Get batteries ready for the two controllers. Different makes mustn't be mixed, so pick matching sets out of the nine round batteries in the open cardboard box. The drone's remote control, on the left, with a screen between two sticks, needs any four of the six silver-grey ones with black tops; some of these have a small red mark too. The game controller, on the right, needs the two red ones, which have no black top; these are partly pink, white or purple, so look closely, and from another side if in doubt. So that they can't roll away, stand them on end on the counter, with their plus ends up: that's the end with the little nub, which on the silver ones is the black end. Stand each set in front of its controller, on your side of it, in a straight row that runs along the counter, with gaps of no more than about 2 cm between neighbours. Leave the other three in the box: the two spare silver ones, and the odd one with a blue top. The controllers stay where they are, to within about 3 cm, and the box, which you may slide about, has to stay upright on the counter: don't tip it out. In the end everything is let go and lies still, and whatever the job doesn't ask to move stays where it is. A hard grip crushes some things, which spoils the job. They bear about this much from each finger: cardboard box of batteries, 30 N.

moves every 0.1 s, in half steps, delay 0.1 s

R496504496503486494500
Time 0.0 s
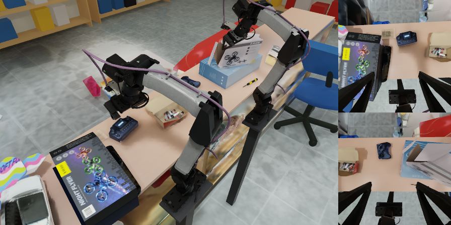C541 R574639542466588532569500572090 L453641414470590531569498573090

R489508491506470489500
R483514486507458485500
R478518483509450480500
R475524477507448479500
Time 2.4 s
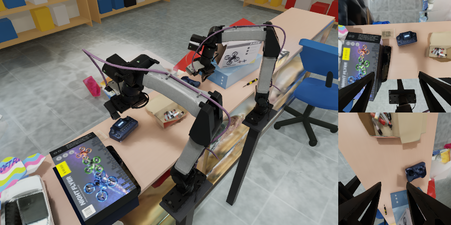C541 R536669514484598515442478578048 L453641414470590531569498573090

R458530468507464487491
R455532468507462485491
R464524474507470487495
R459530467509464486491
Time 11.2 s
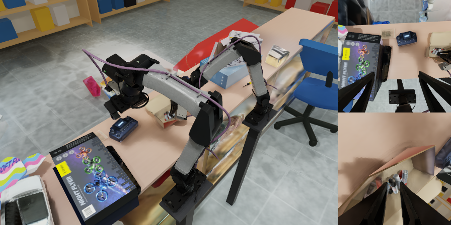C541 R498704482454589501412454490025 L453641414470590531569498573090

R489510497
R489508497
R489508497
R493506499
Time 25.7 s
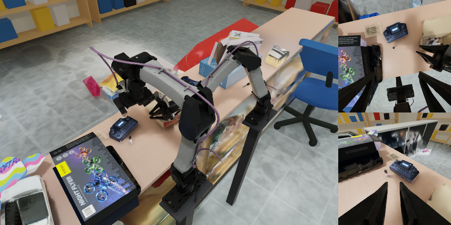C541 R474681453408538488488504599023 L461650427485595526580496560090

R570458569495522483500 L532556556485518493482
R571460570495522483500 L532554556486516494482
R573462569495522483500 L532552556487516496491
R574464567495520483500 L532552556487516498483
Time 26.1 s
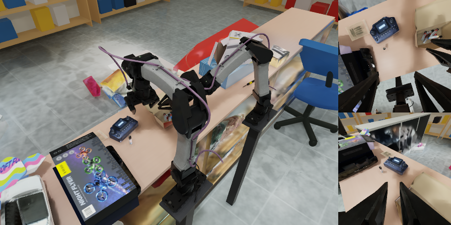C541 R484675462410544496498506600023 L467658437493598520587496549073

R576468569495520483500 L532554556487516498483
R578470569495520483500 L532556556486514497491
R578474569496520482500 L530556557484512498482
R580474567495520480500 L530554557486512500483
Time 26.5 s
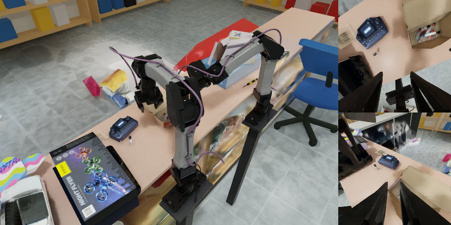C541 R494668472413550502508508599023 L474667446497599514592497539052

R581478566495520480500 L530546560487512501491
R583480567495520480500 L528540563491512503482
R586484567495520480500 L528538565490512504483
R586486565496518479500 L529542561489510503491
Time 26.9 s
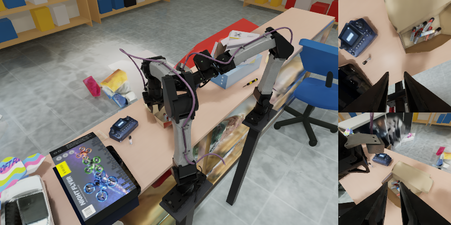C541 R504663481417556509517510598023 L480676456499600507595498530027

R587486563496518479500 L529544561486510503500
R587486563496516479500 L530546560486508503500
R584484560495516480500 L530544557484508504500
R584480557493516482500 L531544551487508504500
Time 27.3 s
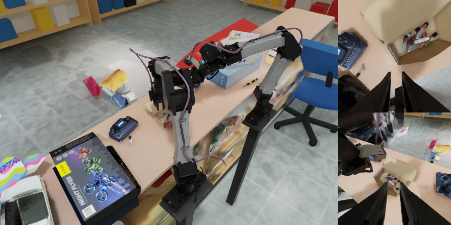C541 R516659492424562516528509596023 L485684467499600502597500523022

R583474553492514483500 L531542546487508504500
R579466552490514484500 L529542541489506503500
R579464552492514486500 L525538537491506503500
R580466550493512484500 L522534531491504503500
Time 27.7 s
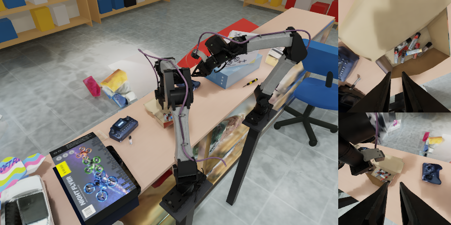C541 R526656502431569522538509592023 L491691477499600499599501517022

R583472548492512483500 L520530526493504504500
R583472548493510482500 L511520517494502503500
R584472546493510482500 L506512503494500503500
R583472545493510482500 L499506496494498503500
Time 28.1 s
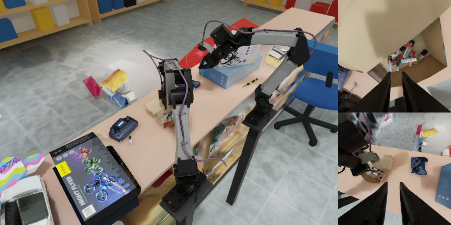C541 R537652512439574527548509587023 L494695482498600498599502514022

R584474543493510482500 L497504494494498503500
R584474541493510482500 L497504494494498503500
R583474539495508480500 L497504494
R583476539493510479500 L499504493
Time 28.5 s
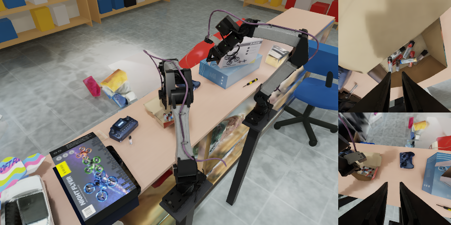C541 R548648523448579531558506581023 L494695482498600498599502514022

R580480539492510477500 L500504492
R579486538490512476500 L501502493
R576490535489508477500
R570490529490504482500
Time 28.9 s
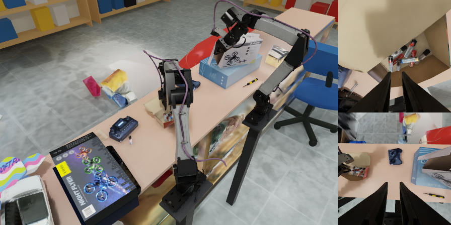C541 R559643533459584535567502574023 L494695481497600496599503515022

R562490520492500486500
R549490510493496490500
R533494499493494493500
R525494497494492497500
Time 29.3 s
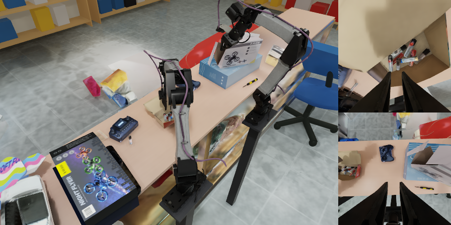C541 R568641539466587535571499570023 L494695481497600495599504515022

R523494497494492497500
R523492500496494499500
R518490499497494500500
R517490497496492501500
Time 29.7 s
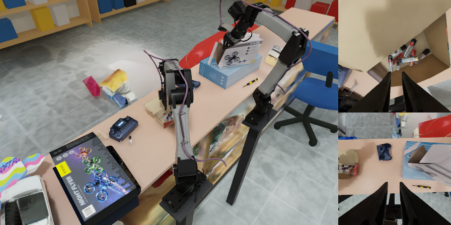C541 R571641542467588535571498571023 L494695481497600495599504515022

R517490497496494501500
R516490499496494501500
R511492494496494501500
R507494490496494501500
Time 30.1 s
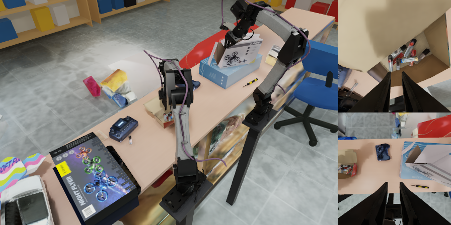C541 R573640544467588534571499571023 L494695481497600495599504515022

R504494487496494501500
R503494486496494501500
R504494487
R504494487
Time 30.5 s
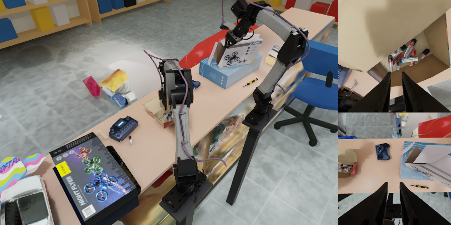C541 R573640544467588533570499572023 L494695481497600495599504515022

R503496489
R502498490
R501498493
R501498496
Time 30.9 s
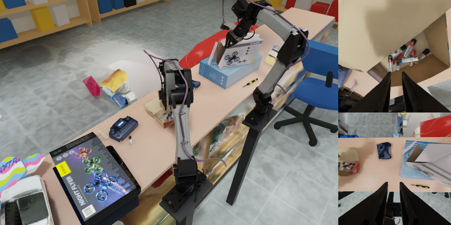C541 R574640543466589531569500573023 L494695481497600495599504515022

hold
hold
hold
hold
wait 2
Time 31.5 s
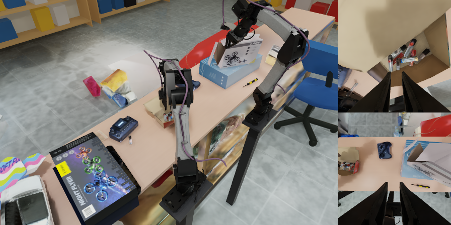C541 R574640542466589531568501573023 L494695481497600495599504515022

hold
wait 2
L504504496500500500491
L507508490499500501491
L511512483497498503504
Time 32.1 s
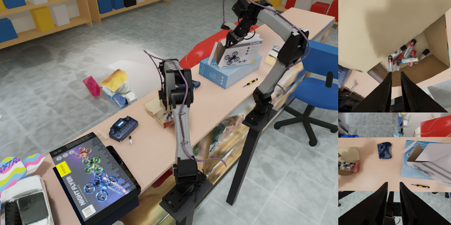C541 R574640542466589531568501573023 L494695481497600496599504514016

L513516476496498504506
L510512476496496507500
L506506480499494507500
L503502483500494508500
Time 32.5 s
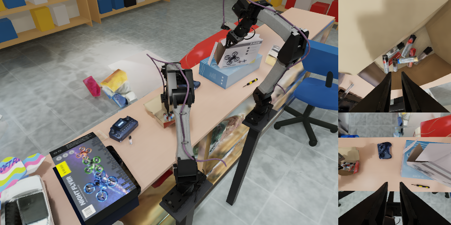C541 R574640542466589531568501573023 L497700479496600492599505514020

L500504483500494508500
L497504486500494508500
L496504487500494508500
L494504489500494508500
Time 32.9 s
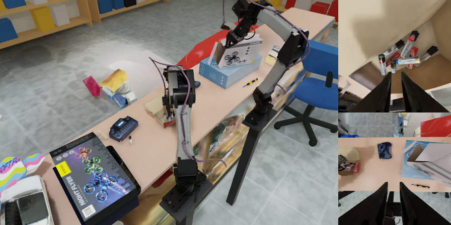C541 R574640542466589531568501573023 L498703477494599490599508515020

L494510486497494508500
L494514486499494507500
L493518487497496506500
L493522487
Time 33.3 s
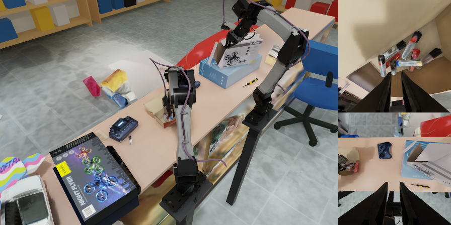C541 R574640542466589531568501573023 L497705477492599490598510517020

L493522490
L493524487
L493526484
L493530484
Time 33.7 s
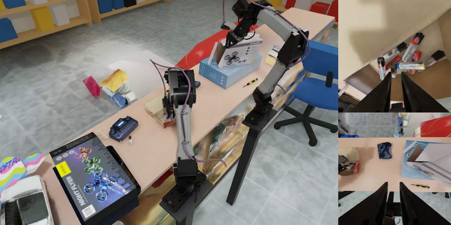C541 R574640542466589531568501573023 L497706477491599492598510517020

L493530484496498501500
L495526483
L493518484
L496512487
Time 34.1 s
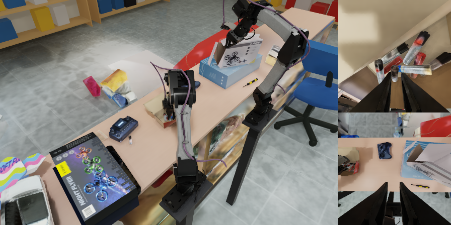C541 R574639542466588531568501573023 L497709477491599491598511517020

L496510487
L496510487
L494510489
L494508489
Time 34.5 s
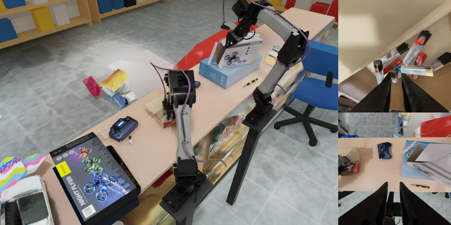C541 R574639542466588531568501573023 L497709477491599491598511517020

L497504491
L499502493
L497500497
L497500497
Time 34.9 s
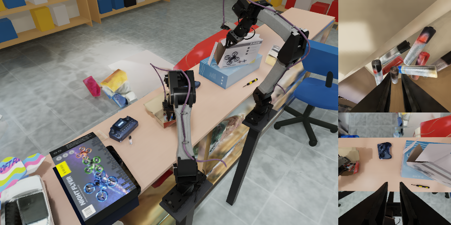C541 R574639542466588531568501573023 L497710476491599490598511517020

L497500497
L499500496
L499500496
hold
L499498499497500500487
L499498499497500500487
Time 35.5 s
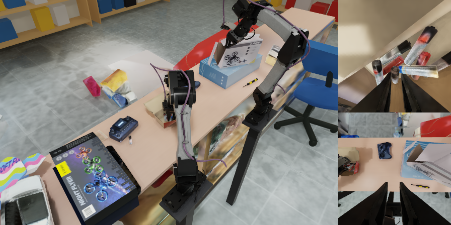C541 R574639542466588531568501573023 L497710476490599490598511518017

L499498499499500499494
L501498501500500500494
L500498503500500500494
L501488504
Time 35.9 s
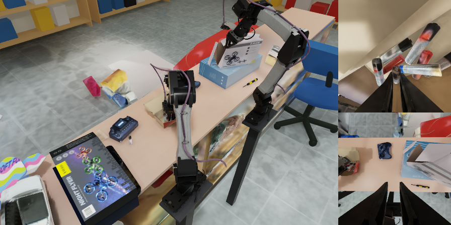C541 R574639542466588531568501573023 L497710475490599489598512517013

L503476503
L503458506
L506446506
L506428506
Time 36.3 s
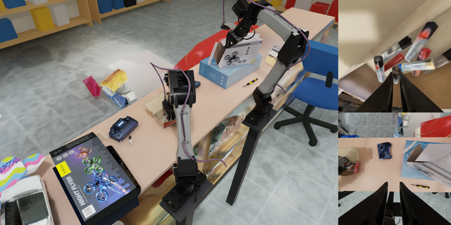C541 R574639542466588531568501573023 L497708475490599488598512517013

L506416503
L506400503
L506388500
L504408499506500500490
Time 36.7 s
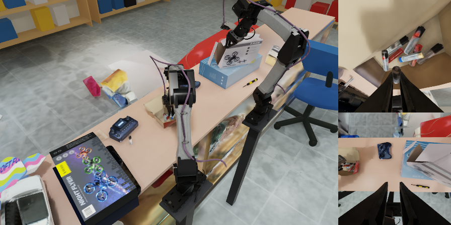C541 R574639542466588531568501573023 L497700476490599487598512518013

L506434494
L506456492
L506466497
L506468503508500500490
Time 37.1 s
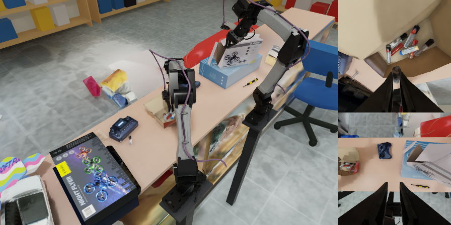C541 R574639542466588531568501573023 L497694475490598485598512518013

L506468506508500500490
L504470507508500500490
L503476506508500500490
L501488504
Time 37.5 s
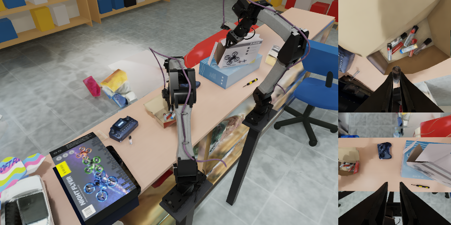C541 R574639542466588531568501573023 L497691475490599488598512518013

hold
L503508500
L503510500
L503510500
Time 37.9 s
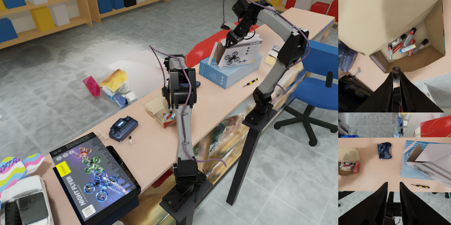C541 R574639542466588531568501573023 L497689476490599490598512519013

L503510500
L501508499
L501506499
L501504499
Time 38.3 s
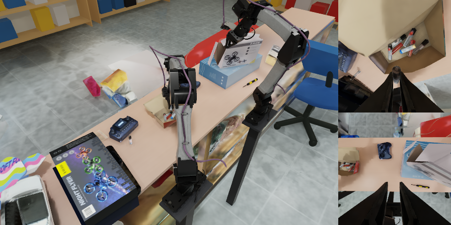C541 R574639542466588531568501573023 L497689476490599490598512519013

hold
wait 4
L486490489501498501490
L472476477501496504490
L459474470510486513490
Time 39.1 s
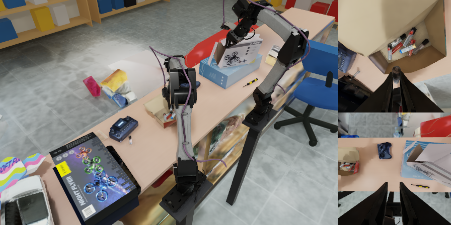C541 R574639542466588531568501573023 L497690475490599489598512518013

L451466473521476521490
L444470474528468529490
L442476484532462533490
L438486488535460536490
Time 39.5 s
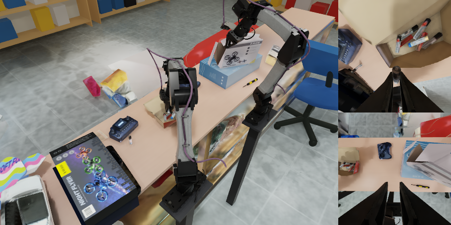C541 R574639542466588531568501573023 L493688468484598492594518528013

L434490489535458536490
L429490488536458537490
L427488488538458539490
L425488486538458539490
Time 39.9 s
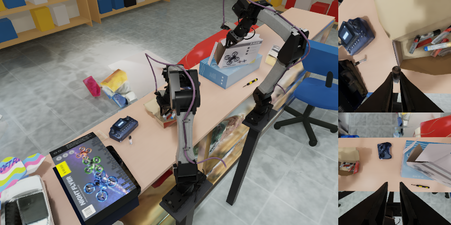C541 R574639542466588531568501573023 L486689462471596499584526547013

L425490486539458540490
L425490486538456541490
L424490485538456541490
L424490485538456541490
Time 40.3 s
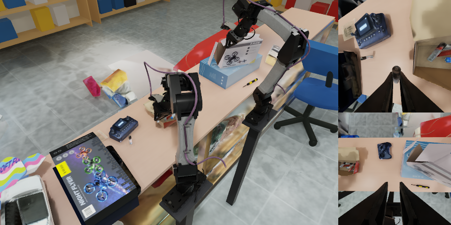C541 R574639542466588531568501573023 L479692457456590504570531565013

L422492481538456541490
L425492481539458543490
L427492482539458543490
L428490484539458543490
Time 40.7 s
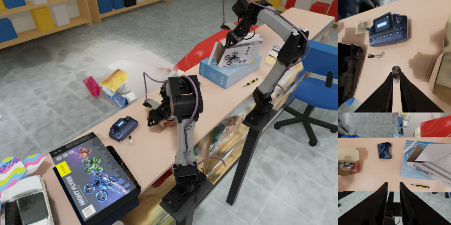C541 R574639542466588531568501573023 L471695451442581504551532580013

L429490485541456541490
L432490485541456544490
L437494484539456543490
L441502482536456543490
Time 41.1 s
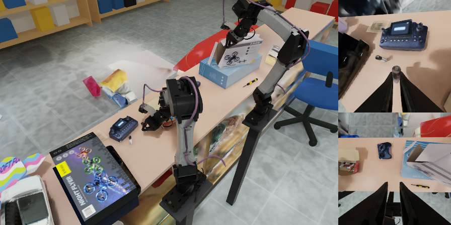C541 R574639542466588531568501573023 L463698447429570504530526592013

L445508481533456543490
L458504485525466534490
L462500487525468534490
L465498487524468533490
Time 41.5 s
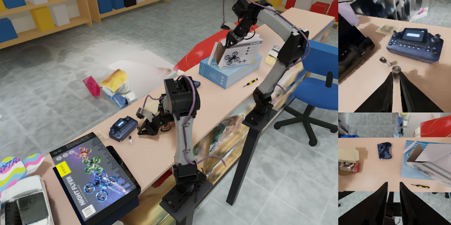C541 R574639542466588531568501573023 L458701445420560499511516598013

L468502484519470531490
L472506483515474527490
L476502487514476526490
L477502488512478524490
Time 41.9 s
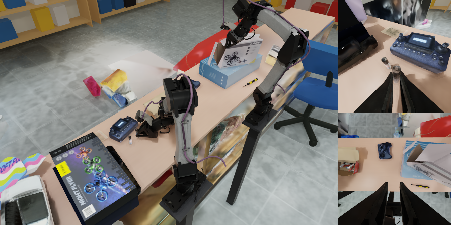C541 R574639542466588531568501573023 L456703444415552495499508600013

L479504490511480523490
L479500496511482523490
L479494498511484520490
L483488500508488517490
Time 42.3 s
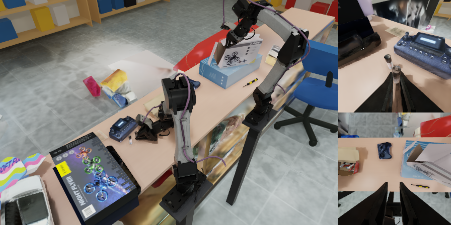C541 R574639542466588531568501573023 L455707442413548490491504599013

L484486498504492516490
L484486498501494513490
L486488500500494511490
L487488498500496511490
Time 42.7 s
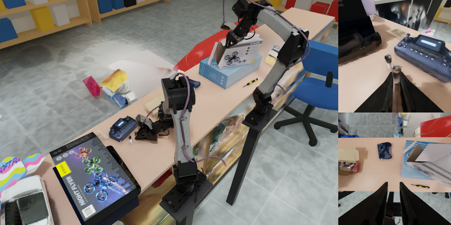C541 R574639542466588531568501573023 L454706443412546489488500599013

L487488498498496513490
L489490497498496510490
L492494497497496506490
L494496500
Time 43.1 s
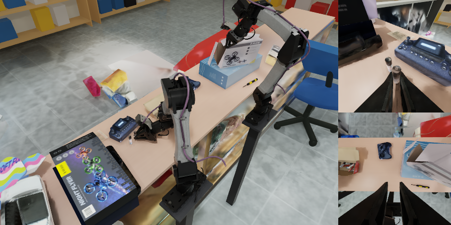C541 R574639542466588531568501573023 L453705442410543488486499599013

L497496500
hold
L501502496
L501502496
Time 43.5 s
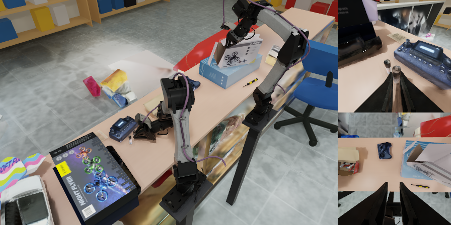C541 R574639542466588531568501573023 L452705443410541487486498599013

L501502499
hold
hold
hold
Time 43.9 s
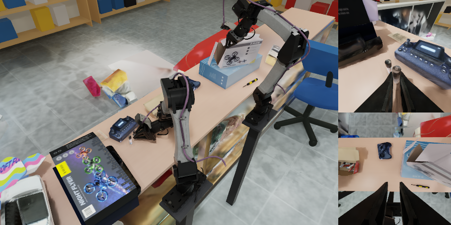C541 R574639542466588531568501573023 L452705443410542487485500599013

hold
L500506500501502501490
L499508499
L497512497500502503490
L497516494497500506490
L497516494496500504490
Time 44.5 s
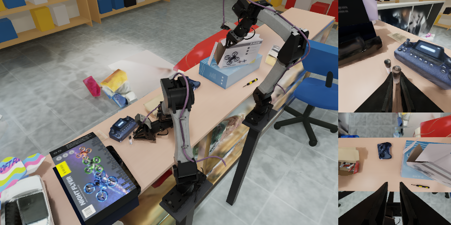C541 R574639542466588531568501573023 L452705443410541488486498599013

L499514493
L499508496
L499508496
L500510494
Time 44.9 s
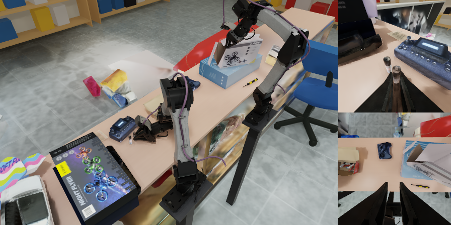C541 R574639542466588531568501573023 L452707443410541487485499599013

L500510494
L500508494
L500508494
L500508494
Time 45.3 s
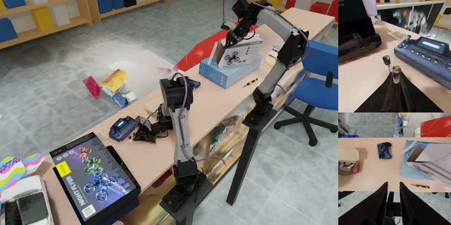C541 R574639542466588531568501573023 L452708443409540487485499599013

L501508493
L501508493
L501508493
L501508493
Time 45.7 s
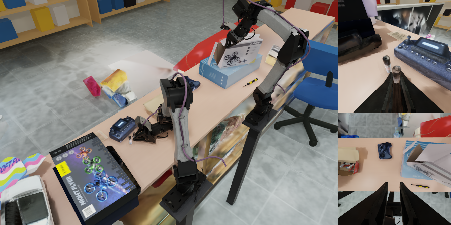C541 R574639542466588531568501573023 L452708443409539487485498599013

L501508493
L501508493
L503508494
L501508496
